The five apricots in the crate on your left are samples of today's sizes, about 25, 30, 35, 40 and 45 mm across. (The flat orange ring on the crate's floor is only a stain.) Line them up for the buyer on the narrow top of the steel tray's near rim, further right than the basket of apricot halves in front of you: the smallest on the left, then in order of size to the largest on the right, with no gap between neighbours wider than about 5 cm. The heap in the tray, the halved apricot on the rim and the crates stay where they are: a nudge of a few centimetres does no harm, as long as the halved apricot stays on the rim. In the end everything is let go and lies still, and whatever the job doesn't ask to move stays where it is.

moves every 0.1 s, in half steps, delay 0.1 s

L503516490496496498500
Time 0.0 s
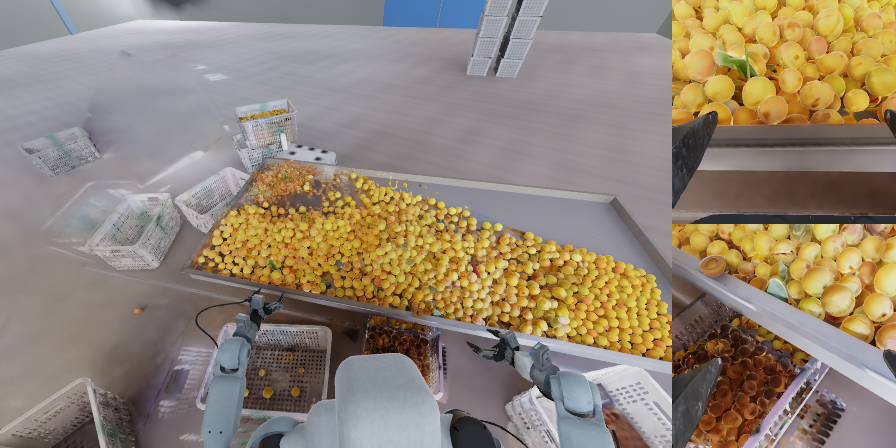C546 R620748345462558572590504544101e626716204 L425748395521528594598500479101e405758239

L508532479490494497500
L517556463481490493490e499486466
L520570452479486494490e499484460
L531596437471484492483
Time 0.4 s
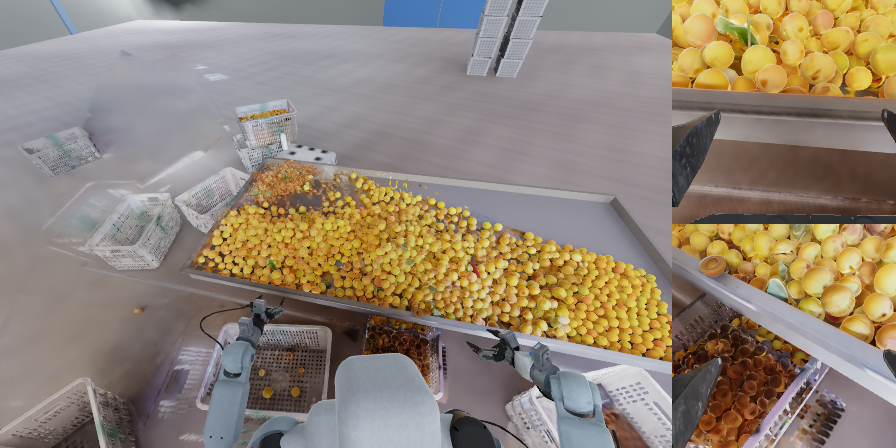C546 R620748345462558572590504544101e626716204 L426756390515536592599495486096e406758235

L535610429467480488488
L537610429465480489484e488472469
L537614427465480489489e484476479
L535612429465480489485
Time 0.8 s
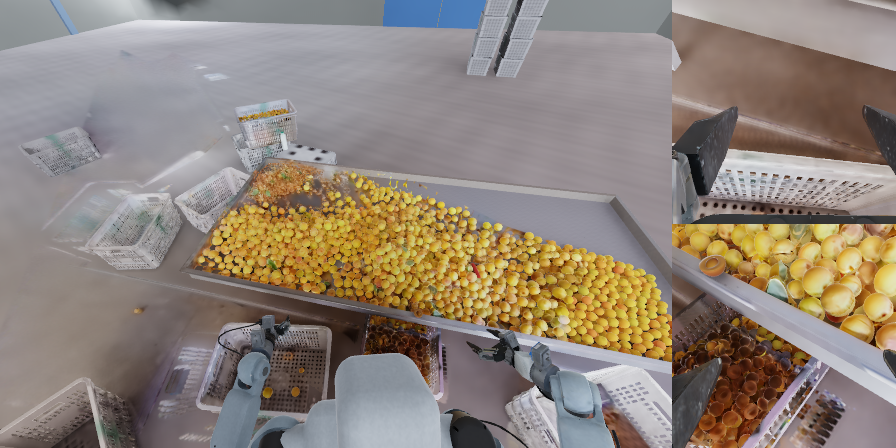C546 R620748345462558572590504544101e626716204 L431778377505556583599486504077e407755228

L537616429463478487489
L533612435465478489486e521522508
L534612439465478489490e519522513
L528614442463478487488
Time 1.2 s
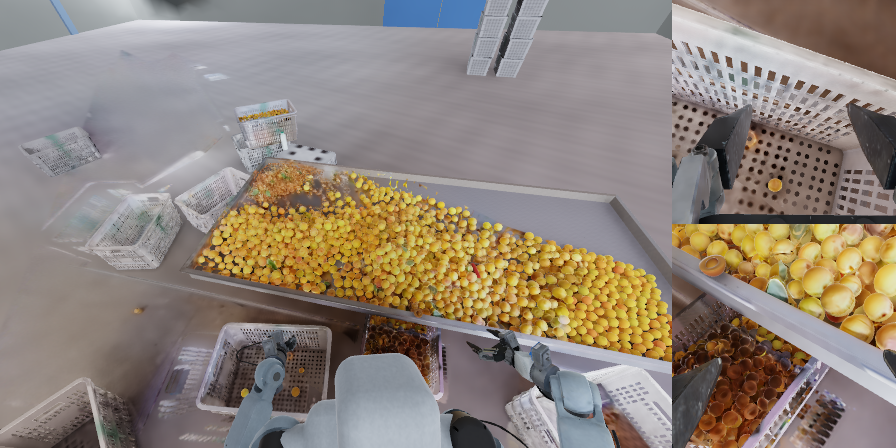C546 R620748345462558572590504544101e626716204 L437802362498576565595481525060e411758228

L526612448465478487492
L521610456465476489491e521530539
L521610460463476487495e504522552
L510608475463476489500
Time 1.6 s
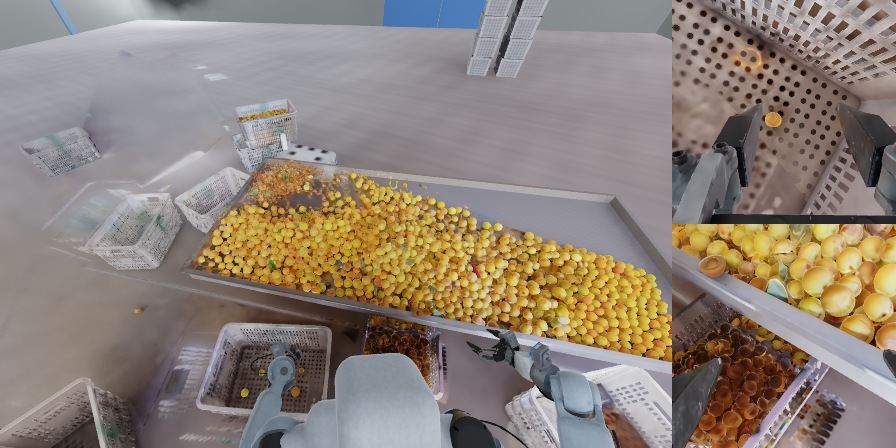C546 R620748345462558572590504544101e626716204 L442825351496590543587482546048e417765234

L507608485463476489500
L508606493467478490500e506520574
L504604496471480492500e489508573
L496590494480488496500
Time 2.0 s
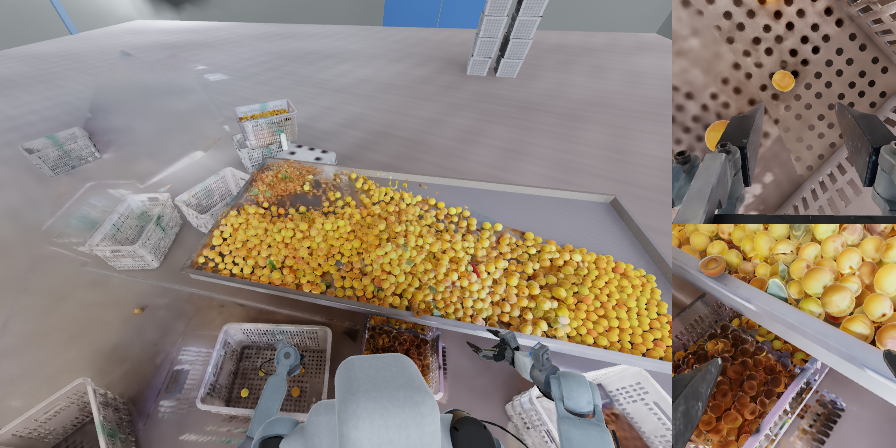C546 R620748345462558572590504544101e626716204 L445846348500598519577488563047e420771246

L498576498486492497500
L500554500492496499500e480492532
L500536502e464482529
L492516501
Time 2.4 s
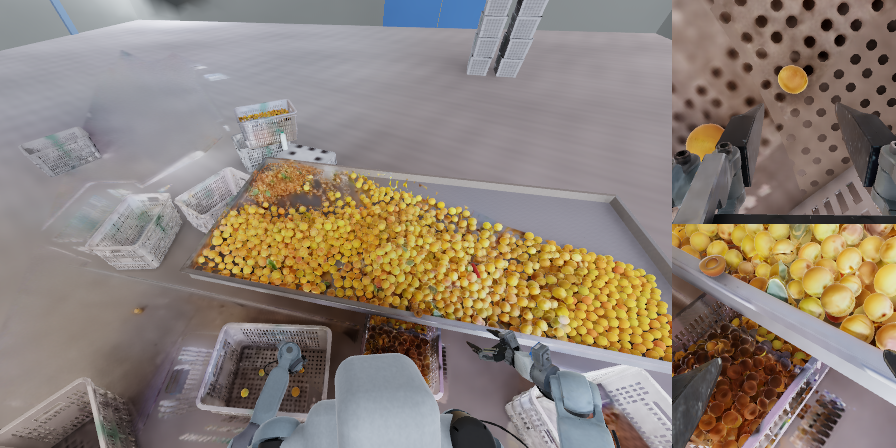C546 R620748345462558572590504544101e626716204 L445859348501599511573492568047e419771254

L500506498
hold
hold
L500514502
L500530504
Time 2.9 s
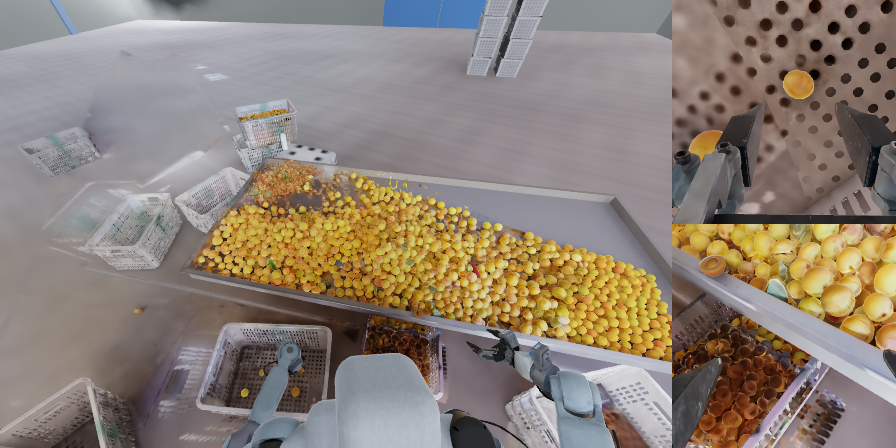C546 R620748345462558572590504544101e626716204 L445861348501599511573492567047e416770255

L500542504
L500548504e492496525
L500542502e486492525
L494536500
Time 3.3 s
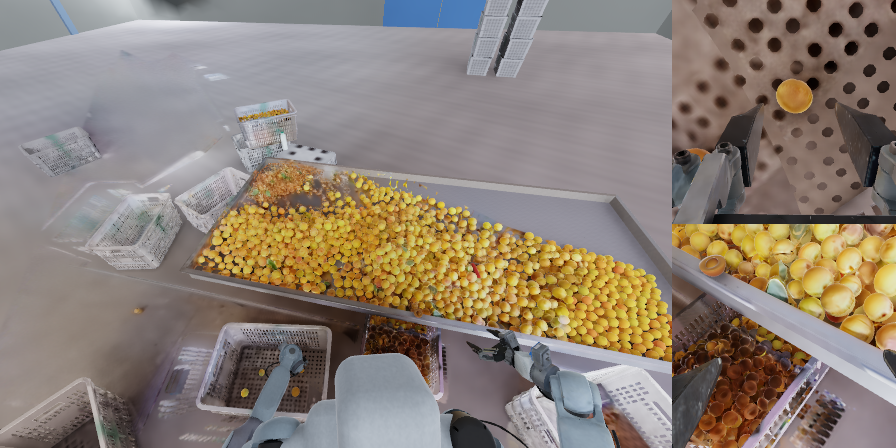C546 R620748345462558572590504544101e626716204 L445869349501599511573491568047e417770258

L498524502500500502490
L500516500500498502490
L502510502500500500473
L500506502500500500478e489492513
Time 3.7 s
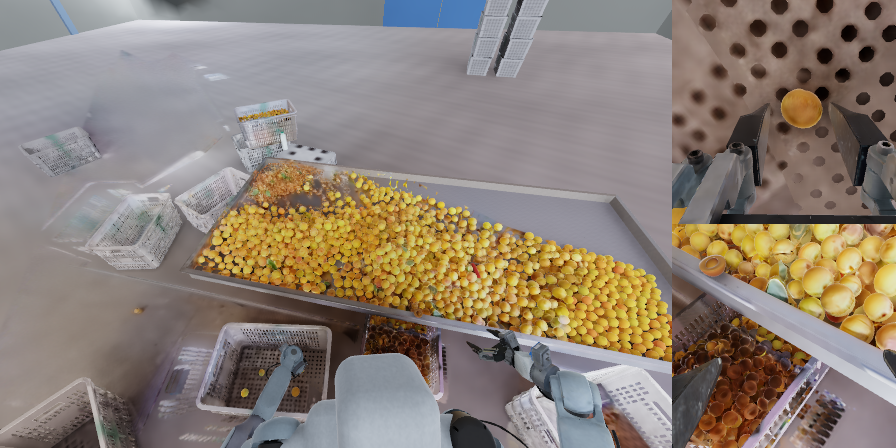C546 R620748345462558572590504544101e626716204 L445873349500599511573492568035e416770260

L498502502500500500486e487492511
L498500500500500500492
L500500500500500500492
L500500500500500500492
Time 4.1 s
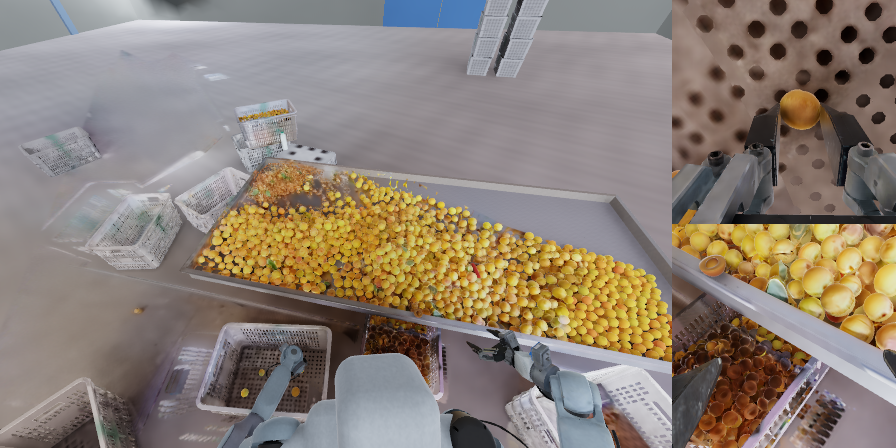C546 R620748345462558572590504544101e626716204 L445874349501599511573492568025e415769261

R484502499500496500500 L502482498
R470504496502492502500 L502462496
R443506492502486502490e503462490 L506432496502504498490
R429510491502484502490e505452490 L508412495504506496490
R407516489502478502483 L518386497509510489490
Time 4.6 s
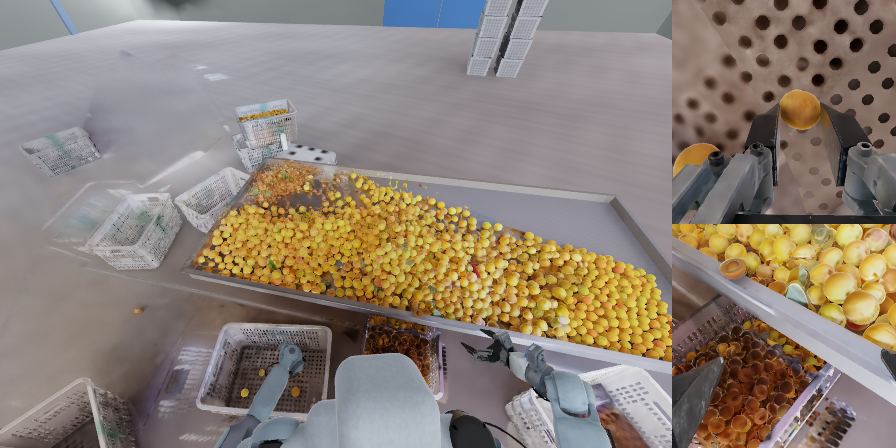C546 R613749344457557570587504550097e626713203 L445865348501599510574492567024e411766259

R391516488504476504488 L526370494511512487490e436446475
R385518489504474504485 L530364494513516485490e428432479
R385518491504474504490e523480518 L536364495515518483490
R387520494504474504486e532480528 L540368493517520481490
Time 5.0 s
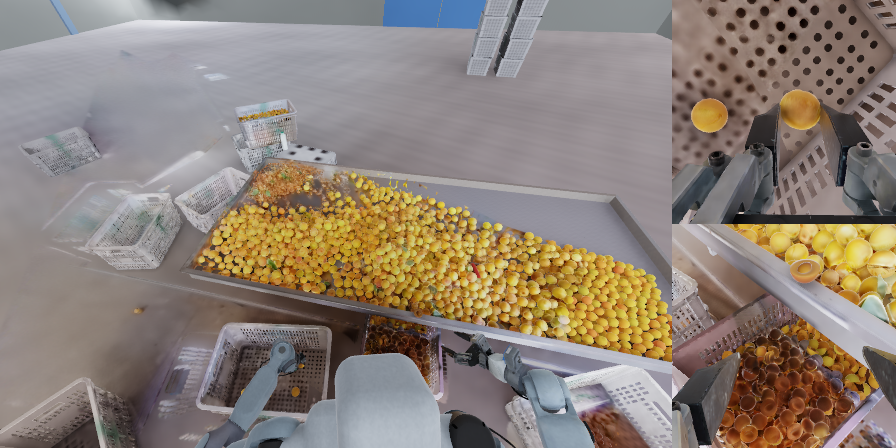C546 R592752342445553564577503564078e628710204 L450839346513598517577480560024e399755254

R387524490502474506490 L544368493518522479490
R387524494504474506488 L554372494520524476490e439410483
R387524496504474504492 L562378495520526474490e443408490
R387526496504474504490 L576392494520528474490
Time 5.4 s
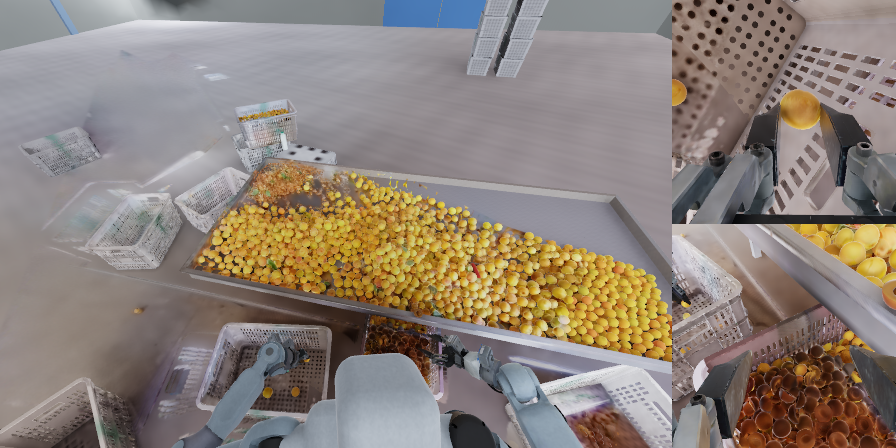C546 R570757342433550555565503576064e635708212 L460813345533591525580459543024e388741249

R389528496504474504493 L586404498522528472490
R392530498502476504492 L596416499522528470490e484470505
R392532500502476504495 L596426503522528472490e489482517
R394534500504476504494 L602440502520528472490
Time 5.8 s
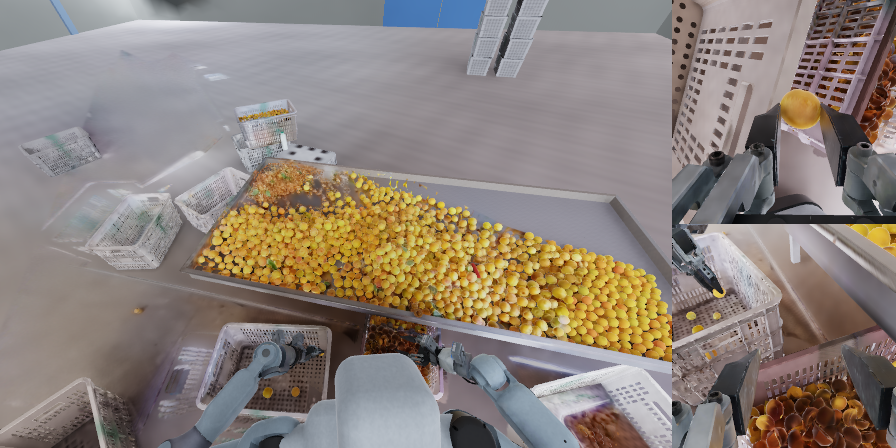C546 R548763342423547544551502586054e646707232 L478794346556577530576437519024e384733249

R398538502502476504500 L609446506520528470490
R410540505502478504500 L601456508518524473490e521542535
R424542506502482502500 L591464509516522477490e515530541
R442540504500486498500 L573478507515518483490
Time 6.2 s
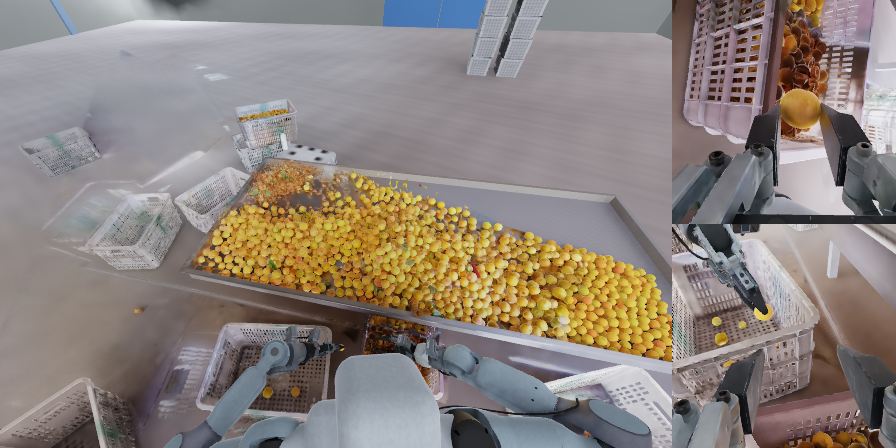C546 R528768344415542533537500593049e654696267 L500783347576560527563422496024e387740254

R452534500500488498500 L563482505511514485490
R468522502500492500500 L542490505505510490490e502504532
R480516503 L528494504504506494490e492488531
R492508505 L510500503
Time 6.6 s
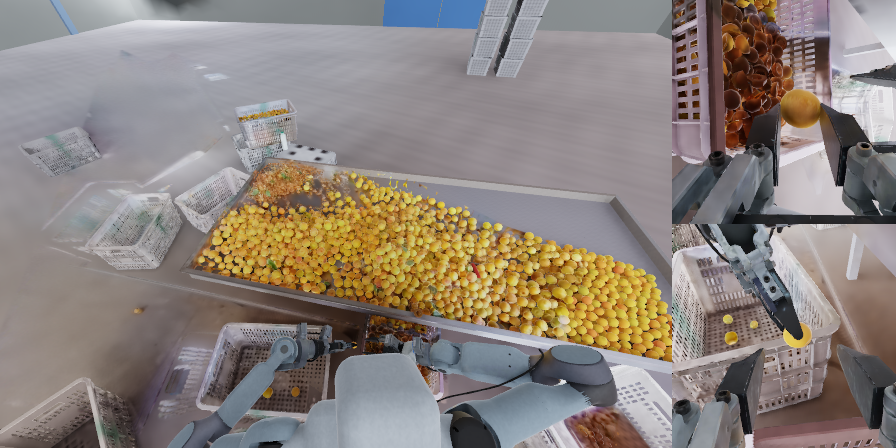C546 R519774344413542527530500595049e649686294 L511779348583550524554417485024e390745260

hold
hold
hold
R492508505500498500500
R483516509
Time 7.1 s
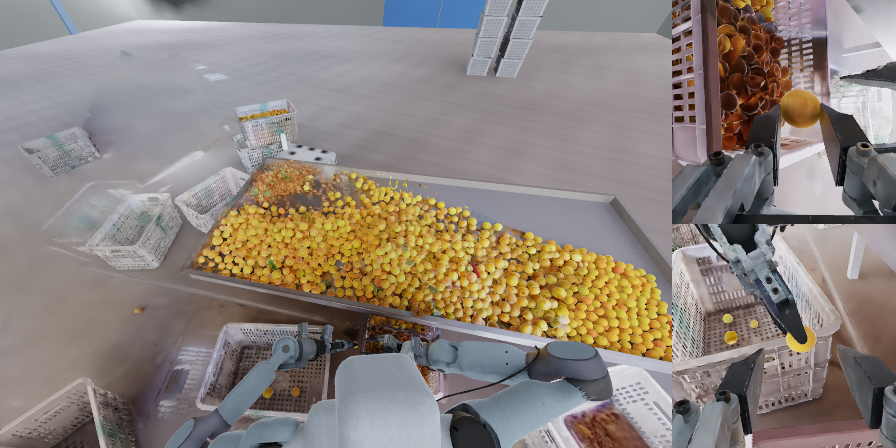C546 R518775345413542527529500596049e648686297 L512779348584550523554417484024e389744262

R475522512
R473522510
R475518508
R477514508
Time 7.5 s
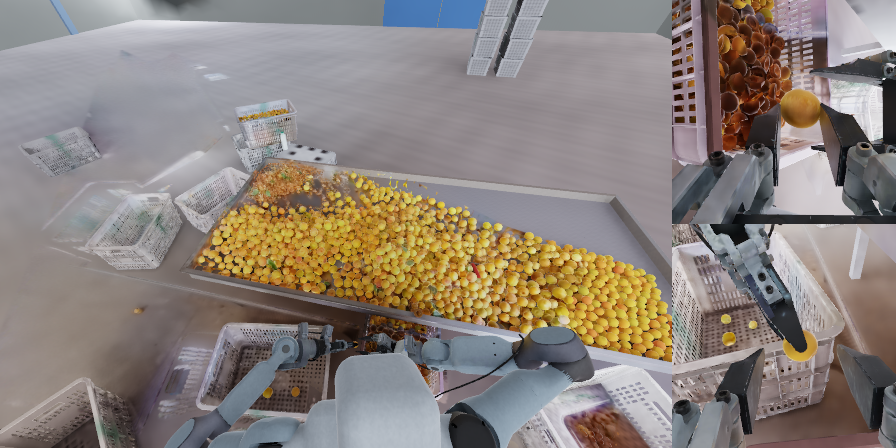C546 R513778347413542526529500596049e643686307 L512779348584550523554417484024e389744262

R484508505500498500488
R490506503500498500488
R496504502500500500471
R496502500500500500477
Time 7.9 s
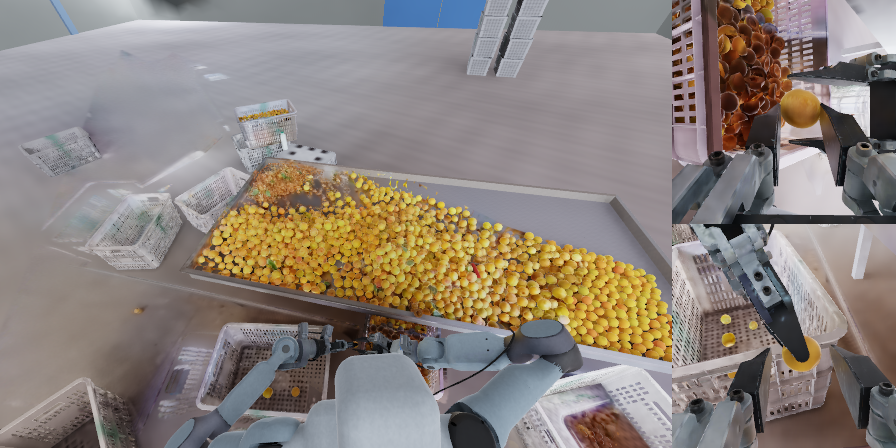C546 R510780348413542526528500596036e641687312 L512779348584550523554417484024e389744262

R498500500500500500485
R498500500500500500494
R498500500500500500494
R498500500500500500494
R498500500500500500504 L498498500500500500524
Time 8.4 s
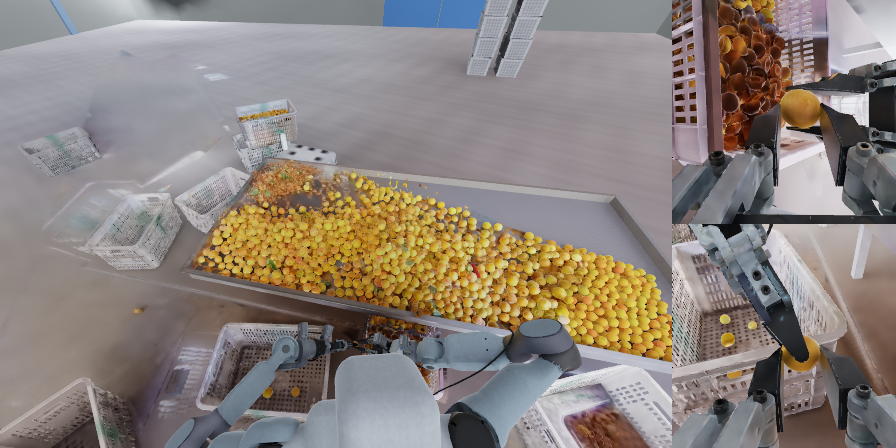C546 R510780348413542526529500596024e640687312 L512780348583550524554417484024e389743262

R498500498 L498498498500500500524
R500500498 L482492495500500500521e470450506
L467486492500500500508e456424503
R518496495500502500500 L435494491498498506500
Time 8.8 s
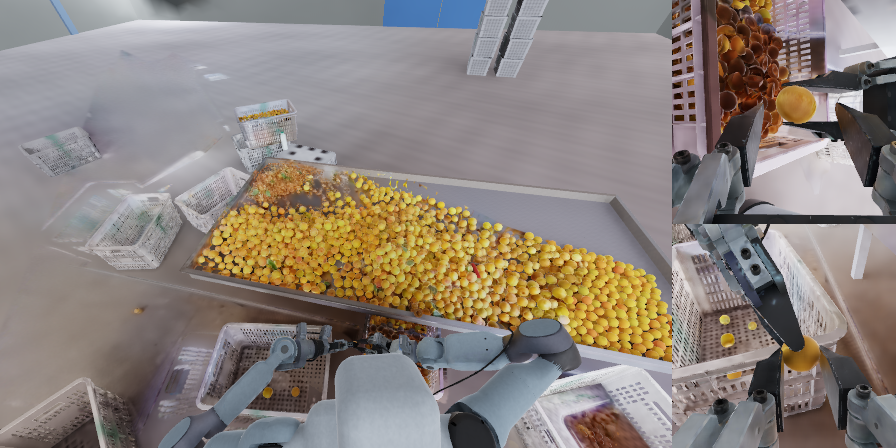C546 R510780348413542526529500596024e641687311 L510778347584549524553417484048e386737262

R537492489500504500500 L417500486495494510500
R563486483500510500500 L393532492489486519500
R579478480500514500500 L385554493486484521500e468386480
R601468476498520500500 L388578498482480525500e481416489
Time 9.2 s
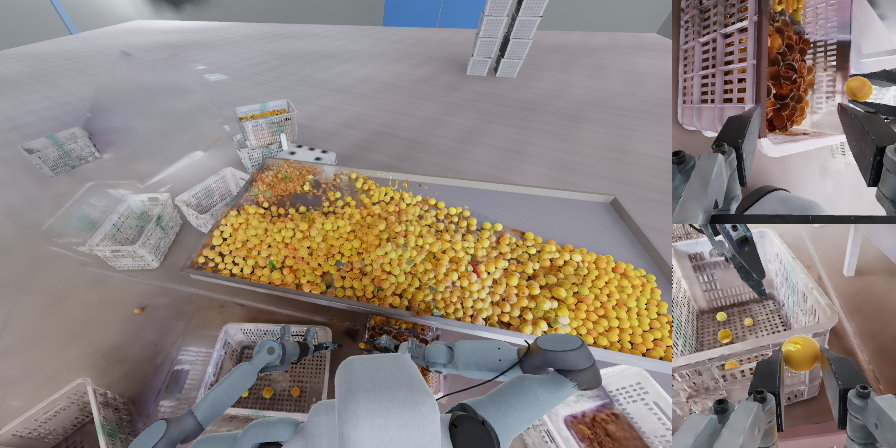C546 R519778345414542530533499595024e647689295 L492781346578557526561421492050e378718258

R615460477498526502500 L390594506482478527500
R617450485500532504500 L398596506482478527500
R620442493502536502500e421576225 L394600506480478528500
R624442495502538500500 L394594506480478528500
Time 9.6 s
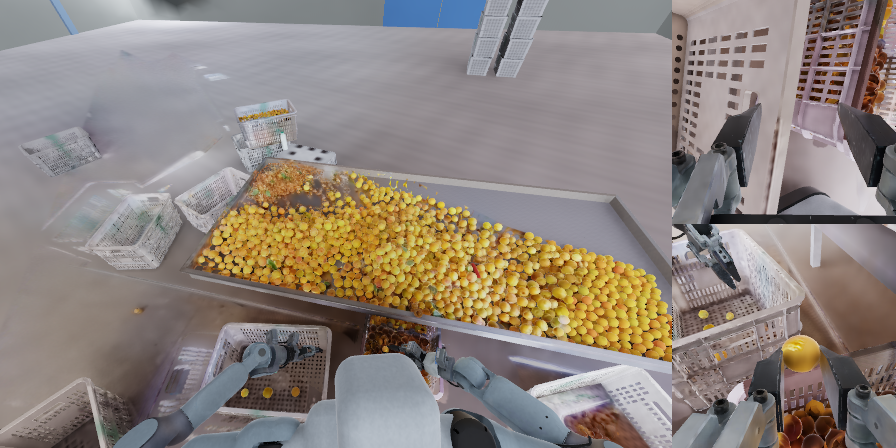C546 R546770340423543547552501585023e646705235 L468801347558576528576437514050e376709257

R622444491500538498500 L390594506480476528500
R622444495500542498500 L390586506480476528500
R620442497500542498500 L388584504480478528500
R620446501498544498500 L384580505482478527500
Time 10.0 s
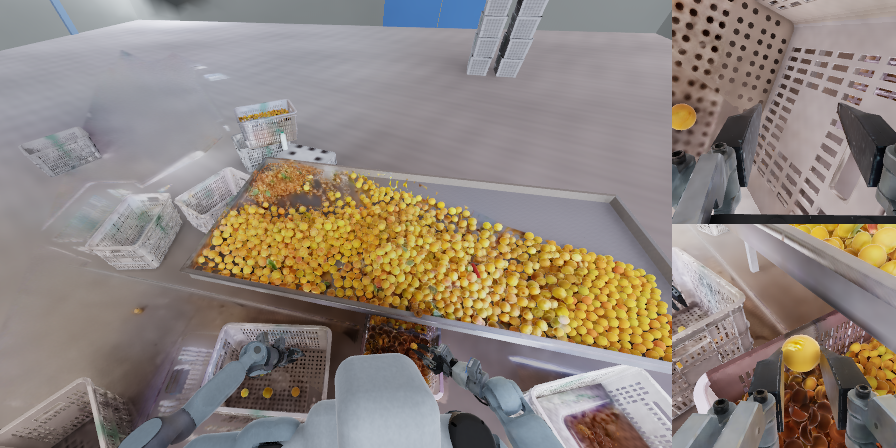C546 R568760339437543564572501570023e629706205 L448817347540588525583454532050e377713257

R623450505500544498500 L382578503482476527500
R625460515500544496500 L380576501480476530500
R628470524498544496500 L380574501480476530500
R625484541500542498500 L382576503482476527500
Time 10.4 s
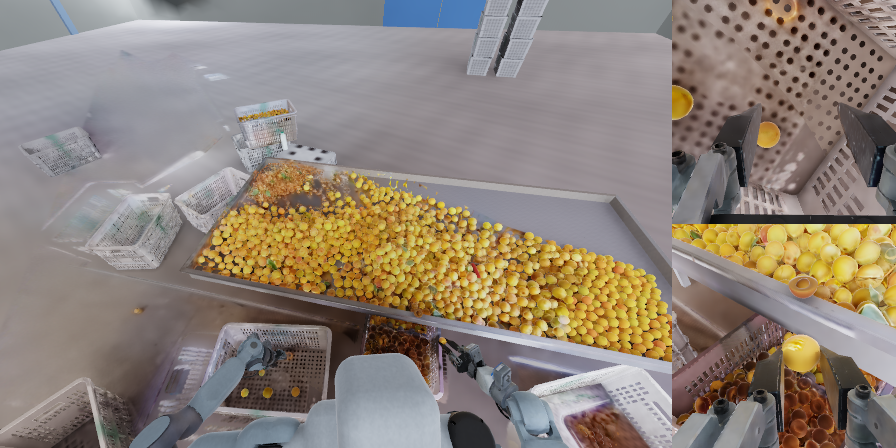C546 R593751341461545580590501544023e615704193 L424833347517597516583477551050e379722260

R626498553500542498500 L382578501482476525500
R607514558500532498500 L396578500484480523500
R587522558500524500500 L408574501488482521500
R566528549498520502500 L434568497491488515500
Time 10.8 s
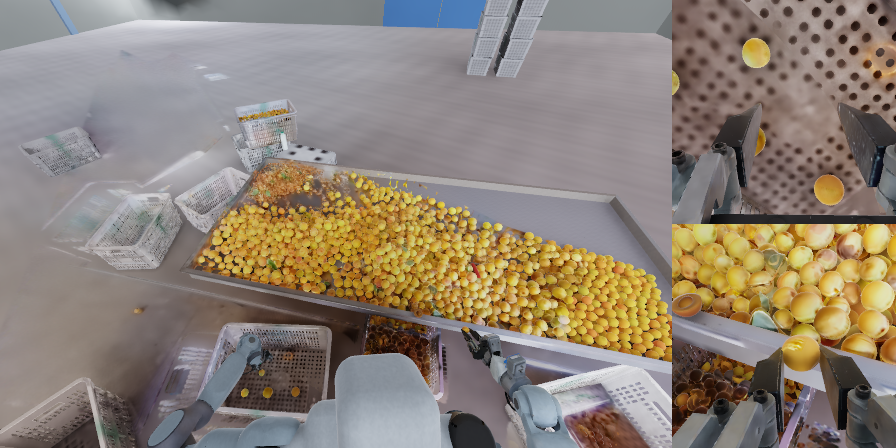C546 R616751352484546587598500519023e618710196 L403848348498600506577498564050e383733265

R549528542498514500500 L448560496493490511500
R530522532500508500500e534496530 L470544496494494504500e510514523
R522516520e526486520 L484530497e503502520
R511512507 L490514499
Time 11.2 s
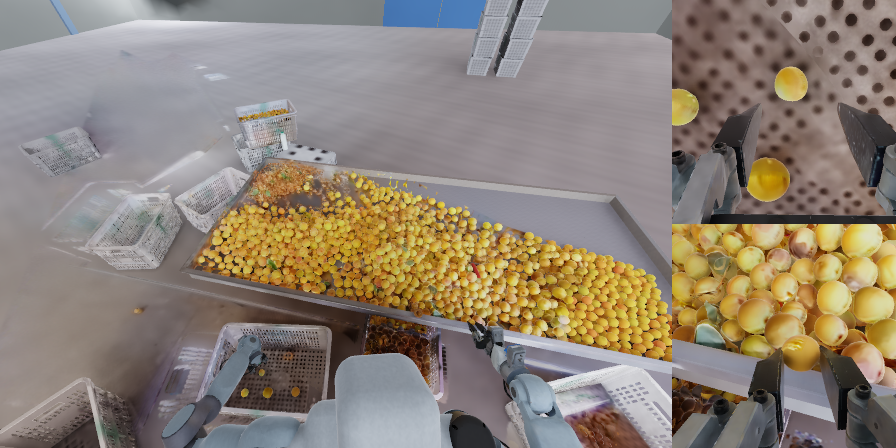C546 R625755360491546588599500510023e626713203 L395859348492600502573505568050e387739269

R506506502 L494506498
hold
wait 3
R500506500 L498516496
R500510500500502500500 L498532496
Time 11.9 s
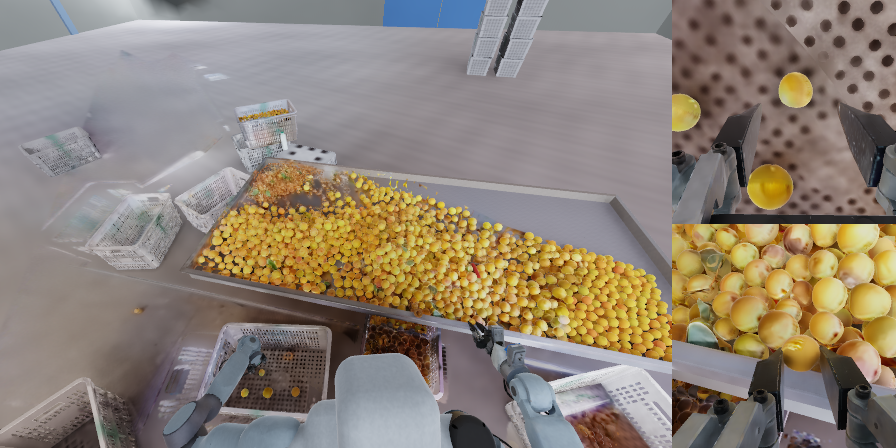C546 R626756360491546588600500510023e627712204 L394860348492600502573505568050e387739270

R502514498 L497546492
R500516498 L495552490
R502516500498502500500 L493546490
R502516500 L493538492
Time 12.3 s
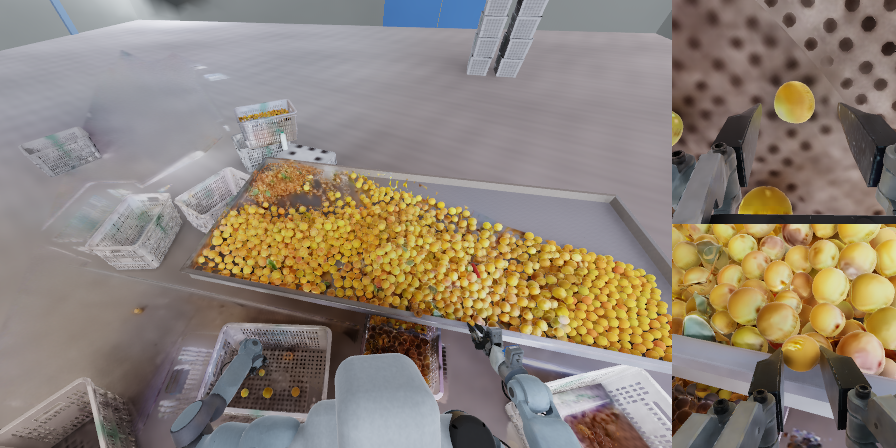C546 R626759360492546588600500509023e627712204 L394869348492600502573505568050e390743272

R498512500 L494526494498500502490e503502516
R500510500 L496516496498500502490e499496514
R502506500 L496506500500500500473
R502504500 L496504500500500500478
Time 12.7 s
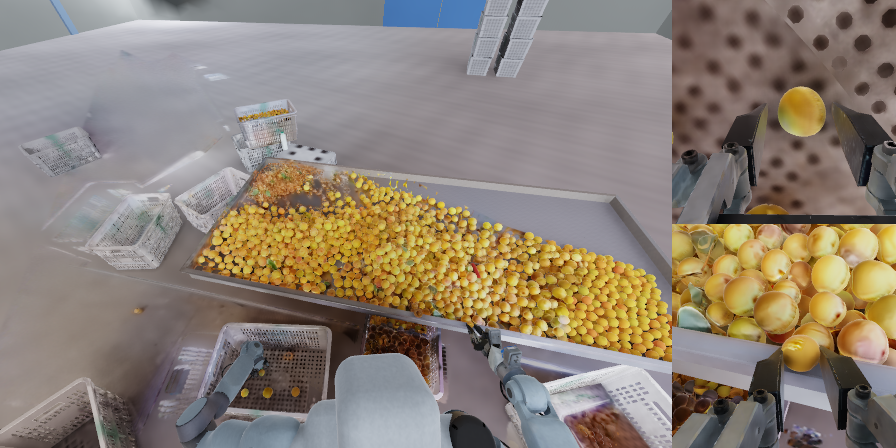C546 R626762360493547588600500508023e627712204 L394874347491600501573506568038e391744274

L498502498500500500486
L500502498500500500493
L500502498500500500493
L500500498500500500493
R500502500500500498519 L502482498
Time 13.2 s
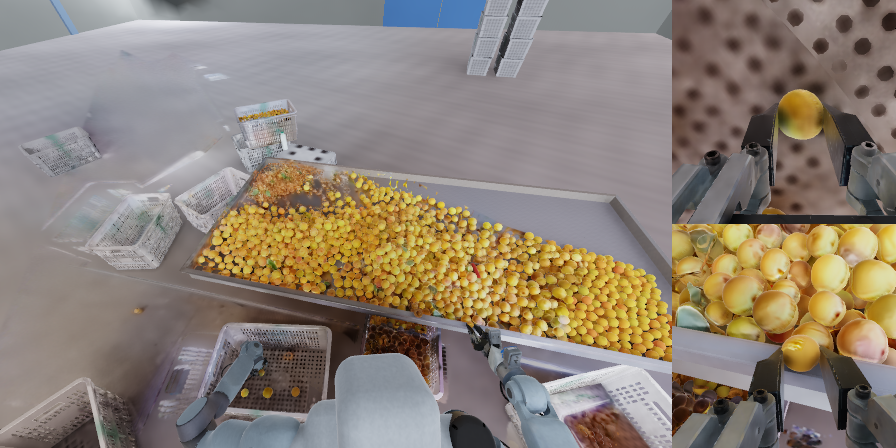C546 R626762360493547588600500508023e627712204 L394874347491600501573506568027e391744274

R500502500500500500519 L506464498
R500500500500500500514 L520434502502502498490
R500498500 L535416505504504496490
R499488486 L557400506507506491504
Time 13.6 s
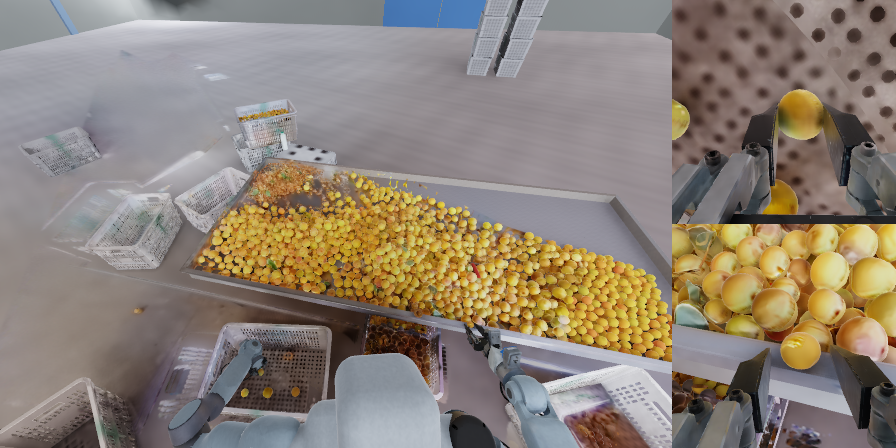C546 R626762360493547588600500508041e627712204 L395865346492600501573505568027e387739271

R498480470 L577392504507510489500
R480472451500492500500 L592394503509512487500
R463468439500486500500 L603398506511512485500
R431472439502478500500 L606404500511514485500
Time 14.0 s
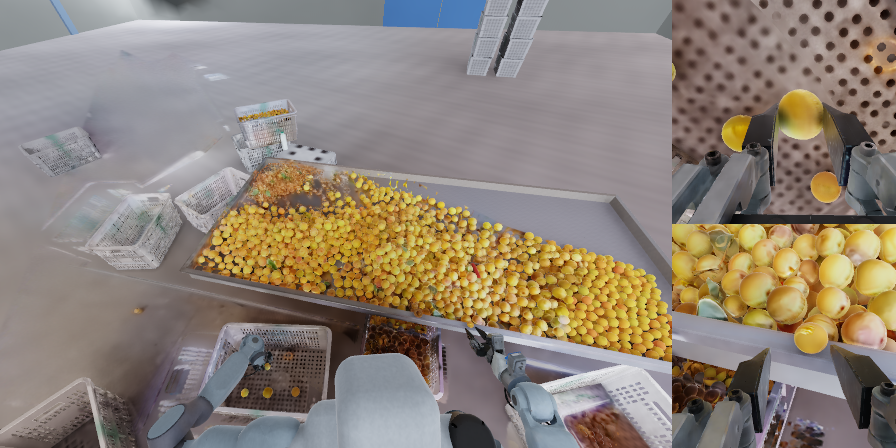C546 R623758353489547588599500512041e621709198 L410844347499600507577496564027e381728266

R401478443502470500500 L610406502511516485500
R384488457500464500505 L612412500513516483500
R381496469500462500505 L615414503515516481500
R376504479502462502505 L616418501514518477500
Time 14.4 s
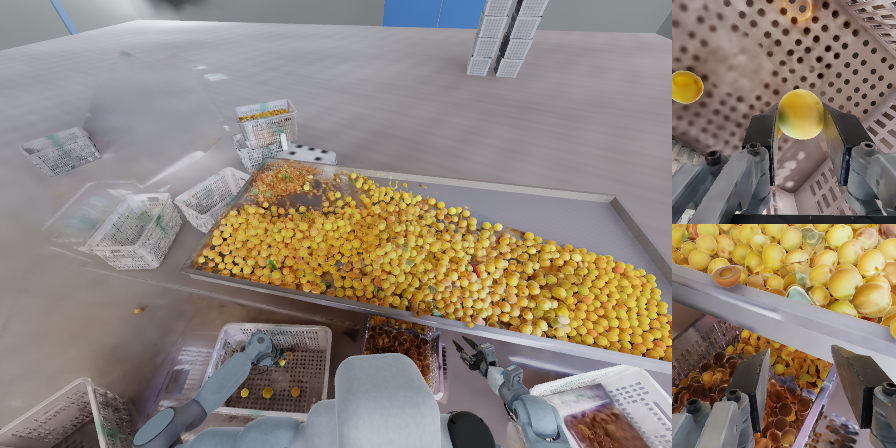C546 R604755343470546584594500534043e615702193 L431826347512598514582482555027e378720263

R373512485502460502500 L618422501516520475500
R371516490500460502500 L616424501518522475500
R371518494500462502500e560516550 L618426497518524475500
R371520496502462502500e569524565 L618428497520524472500
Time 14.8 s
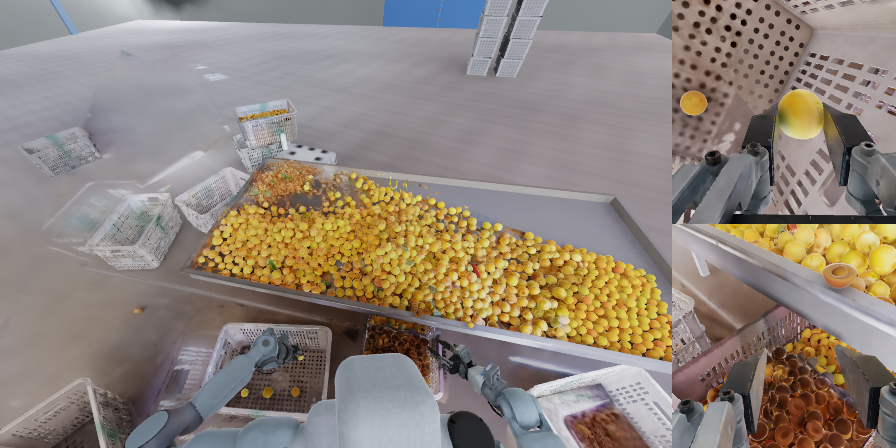C546 R576758340446545571579500561047e625702201 L458809348534591524583459538027e377716262

R372524500502460502500 L620430497520524470500
R376528503502460502500 L618434495520526470500
R380532505502462502500 L618434499522526470500
R382538507500464502500 L614438497522526468500
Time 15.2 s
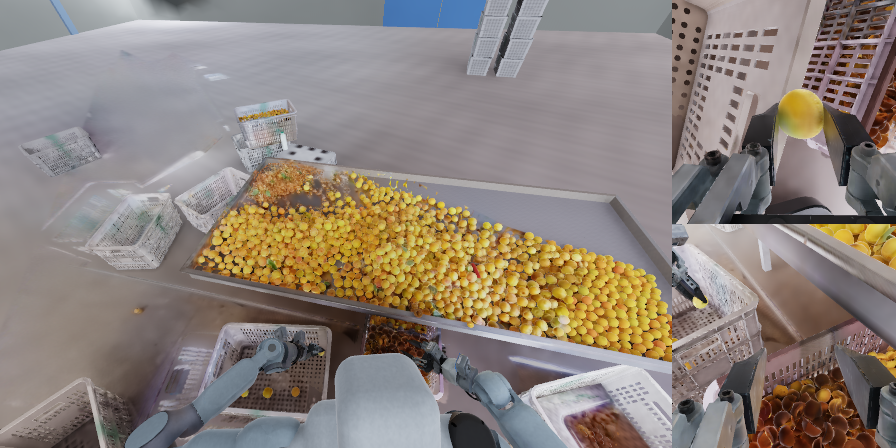C546 R553763341430544556562500578047e639704220 L479797348555579528578440518027e378718262

R382540507500464502500 L612440498520526468500
R396540508500466500500 L598450497518522473500e519554513
R410540509500470500500 L586454502518520475500
R432536507500476498500 L566466499512516479500
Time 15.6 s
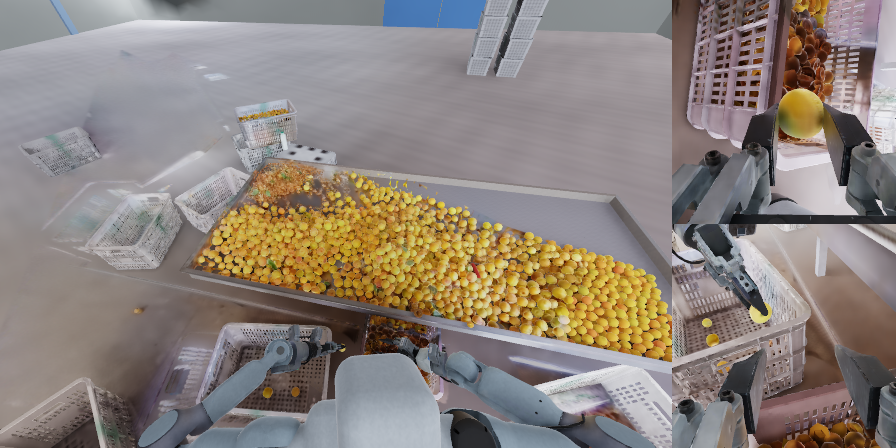C546 R530769343417541538541500591047e653699260 L501785348575560527564423495027e380726264

R446536504500480496500 L552474502509512483500
R464524503500488498500 L534484501507508489500
R476516502500492500500 L524488500506506494500e500496520
R490508503 L510496501e495488518
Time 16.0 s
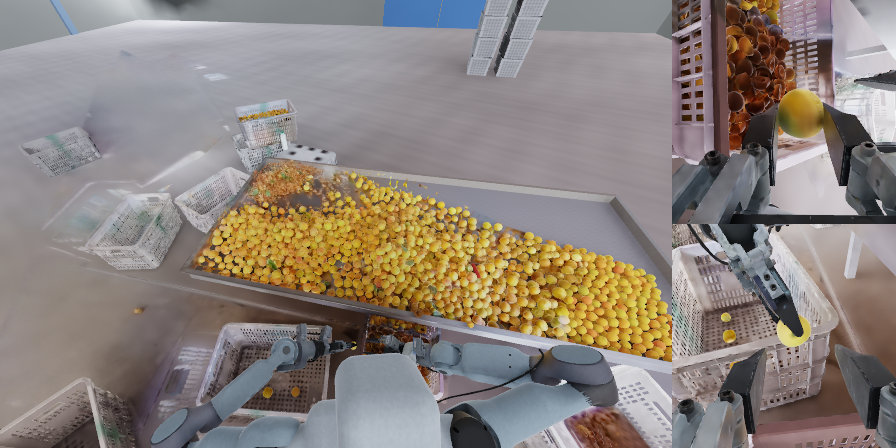C546 R519774344414542528530499595047e649685294 L511780348583550525554417485027e383733266

R498504502
hold
hold
hold
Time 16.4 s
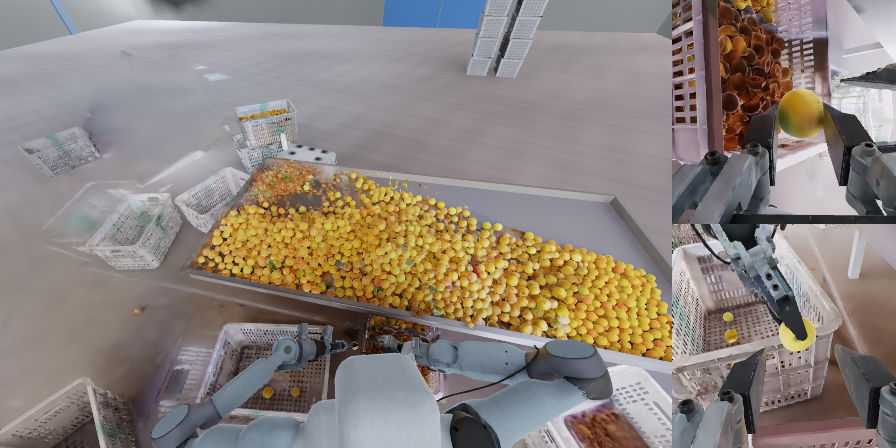C546 R519775344413542527529499596047e648685298 L512780348584549524554417484027e383732268

R488504503
R478510506
R470516506
R469518508
R471516508
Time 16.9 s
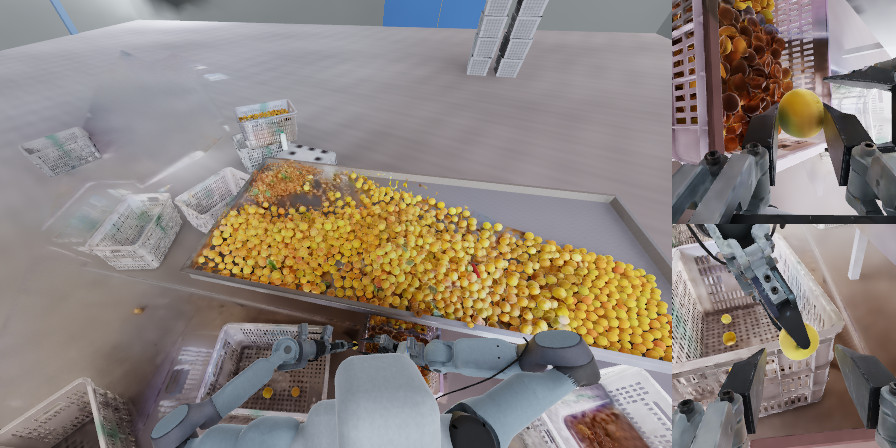C546 R514777345413542527529499596047e644685305 L512780348584549524554417484027e383732268

R475514508
R484508505498500500494
R490504503498500500494
R494504502500500500475
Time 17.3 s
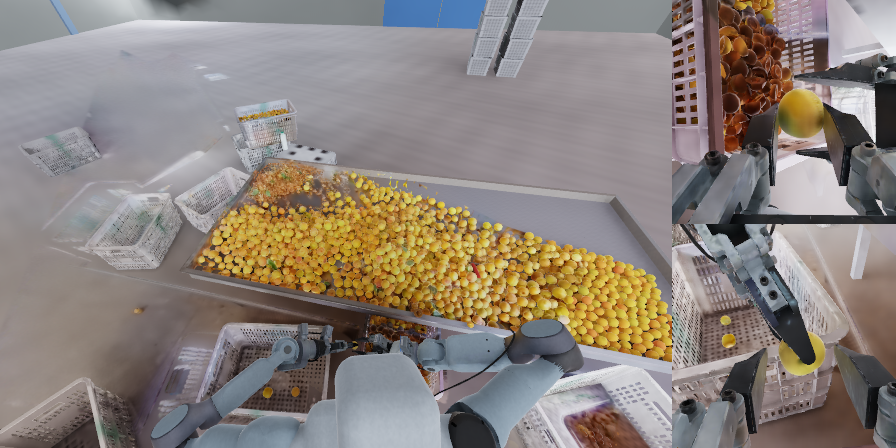C546 R510779347413542527529500596044e640686312 L512780348584549524554417484027e383731268

R496504500500500500478
R498502500500500500486
R498500498500498500492
R500500498500498500492
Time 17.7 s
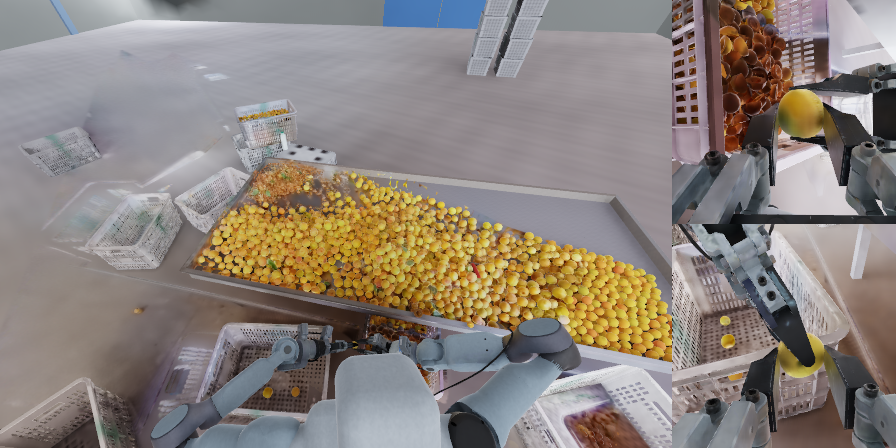C546 R509780347413542527529500596029e640687313 L512780348583549524554417484027e383731268

R500500498500500500492
hold
hold
hold
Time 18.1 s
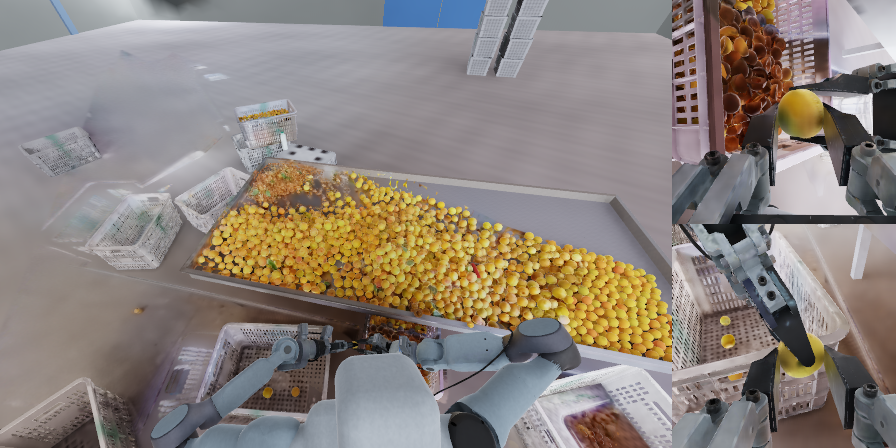C546 R509780347413542527529500596029e640687313 L512780348583549524554417484027e383731268

hold
L500498498500500500525
L498496498500500500525
L481492493500500502523
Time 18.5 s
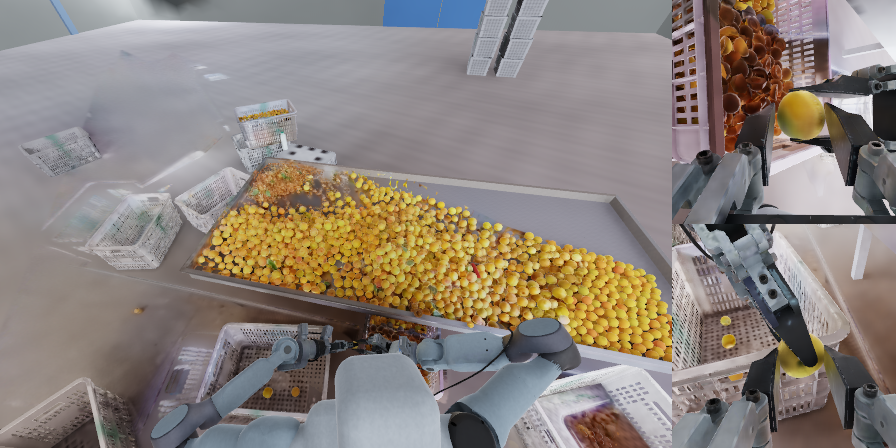C546 R509780347413542526529500596029e640687313 L512780348583549524554417484039e382730268

L467488490498500502509e479448492
R516496497 L441492484497500510500e471422482
R534492493500504498490 L420498480496498520500
R555486490500510500490 L406516475490496533500
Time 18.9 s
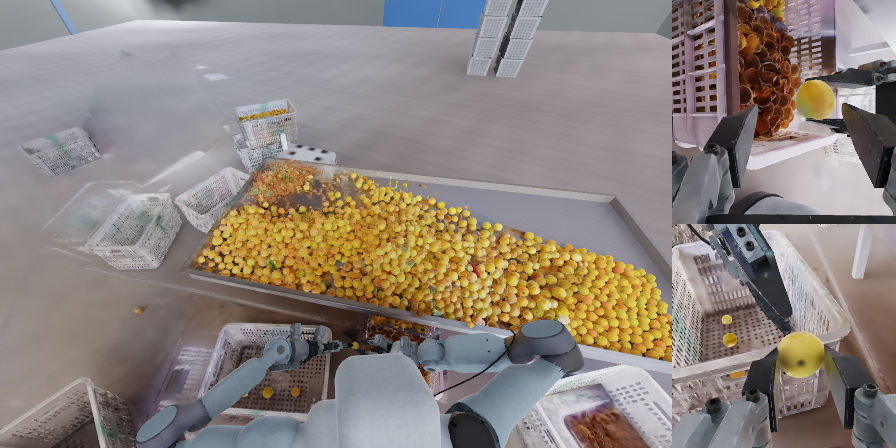C546 R511780346413542527529500596029e642687308 L502778346581554524558420486055e379720265

R569480481500512500490 L400532475489496539500
R591474479498516500490 L408544481489498543500
R601464480500520502490 L417552484489496543500
R607458488500526502490 L429552485489496541500
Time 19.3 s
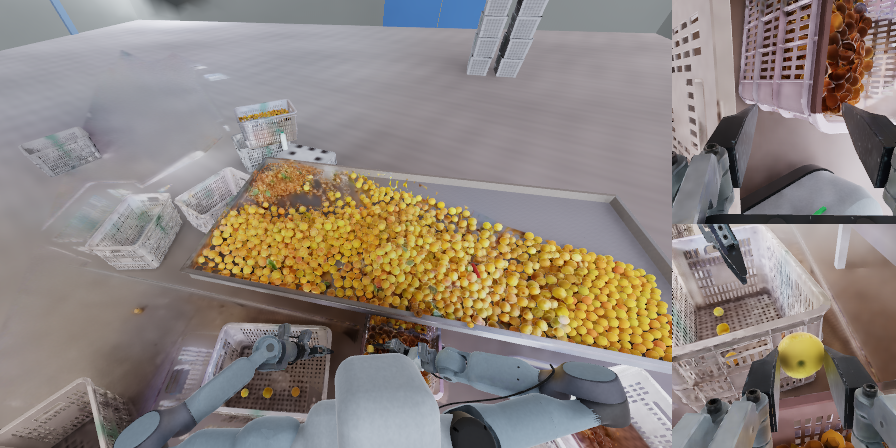C546 R528777342417544534537500593028e651692277 L482786342560577521579439494055e376709262

R608452492500528504490e441600220 L431558483487496543500
R612448498502530502490 L431560485487496541500
R614456493502530498490 L427562485489496541500
R612456494502532498490 L413572484489496541500
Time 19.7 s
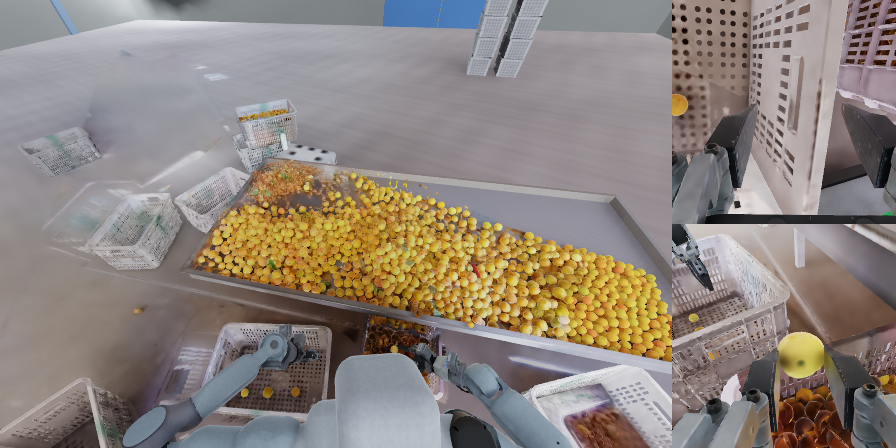C546 R550768339424543549554501584028e642708224 L466799339532593515594467501055e377714265

R612456496500532498490 L404576483487496539500
R612454496500532498490 L392578482487496537500
R614454497500534498490 L390576480490496533500e500498506
R614456499500534498490 L386576476492496527500e496484496
